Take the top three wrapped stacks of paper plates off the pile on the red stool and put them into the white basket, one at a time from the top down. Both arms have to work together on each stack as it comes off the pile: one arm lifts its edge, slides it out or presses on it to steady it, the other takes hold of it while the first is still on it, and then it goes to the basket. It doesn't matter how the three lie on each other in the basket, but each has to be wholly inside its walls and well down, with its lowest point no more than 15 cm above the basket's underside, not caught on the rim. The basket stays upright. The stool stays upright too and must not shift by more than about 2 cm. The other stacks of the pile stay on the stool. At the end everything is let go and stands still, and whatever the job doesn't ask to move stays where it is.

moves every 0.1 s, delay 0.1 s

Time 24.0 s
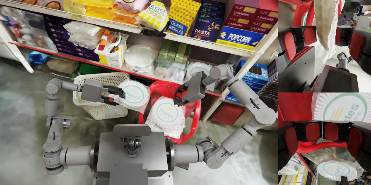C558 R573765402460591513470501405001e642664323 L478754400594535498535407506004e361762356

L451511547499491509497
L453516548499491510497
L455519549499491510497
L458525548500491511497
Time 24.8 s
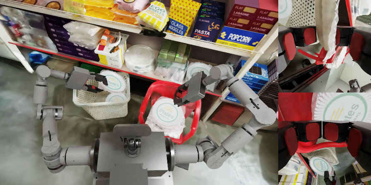C558 R573765402460591513470501405001e642664323 L441774439576562519560422518004e355742361

L482558524506501518497
L488566511506503518497
L492568503506504518497e510529499
L503569501502504514497e516529501
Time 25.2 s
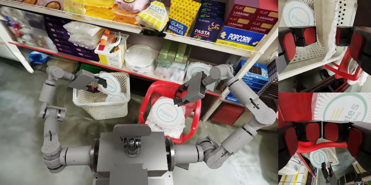C558 R573765402460591513470501405001e642664323 L434798448558578524578439511004e359744363

L512569501499503510497
L521566503498502508497
L527564504496501508497
L524564503496501506497
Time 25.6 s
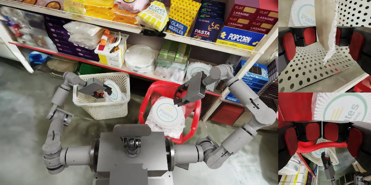C558 R573765402460591513470501405001e642664323 L440827448546587520587452509004e367753365

L518566502497501505497
L509561502499500504497
L503555500
L500542500
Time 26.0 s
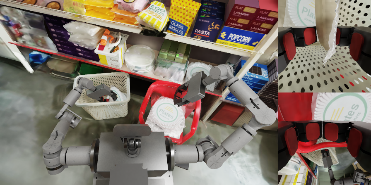C558 R573765402460591513470501405001e642664323 L446853449540590516590458510003e378758366

L498532500
L496525499
L493523499
L488522498
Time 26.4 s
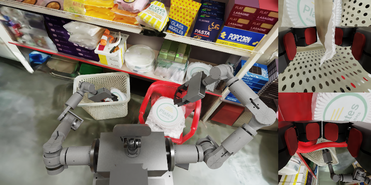C558 R573765402460591513470501405001e642664323 L445865450541590517590457509003e380763365

L486520498
L484520498
L483519498
L484516498
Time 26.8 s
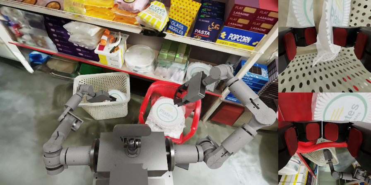C558 R573765402460591513470501405001e642664323 L440873449541590517590457509003e380765364

L486513498
L492507499
L497503499
hold
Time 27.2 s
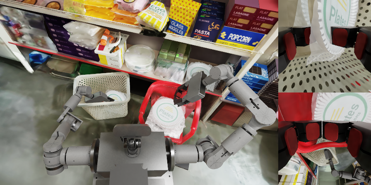C558 R573765402460591513470501405001e641664323 L435877449541590517590457509003e379765363

hold
hold
R494503500 L499500500500500501540
R488507500 L498500500500500501540
R479517499 L498501499499500500540
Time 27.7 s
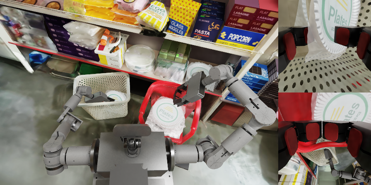C558 R571765402460590514470501405001e641664324 L435877448540590517590458509036e379765363

R472526498 L499500500500500500540
R475535498 L500500500500500500540
R480539499 L500499500500500500523
R490533499 L500500500500500500531
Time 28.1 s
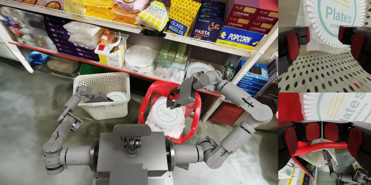C558 R561777401459590514470501404001e638664327 L434878447540590516590458509089e379765363

R497525500 L501499501500500500509
R500516500
R501510501
R501505499
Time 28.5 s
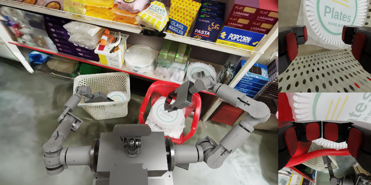C558 R559786401459590514470501405001e637665330 L434878448540590516590458509106e379765363

hold
hold
hold
R500501496 L501493500
R499500491 L502486499501501499500
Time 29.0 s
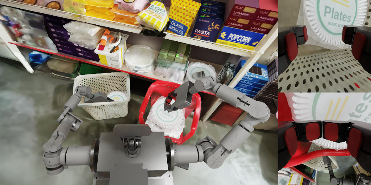C558 R559787401459590514470501405001e638665330 L434878448540590516590458509106e378765363

R498500482 L506471499501502498500
R498500474 L507460500501502497500
R498500470 L510448497501503495500
R498500469 L512437499501504494500
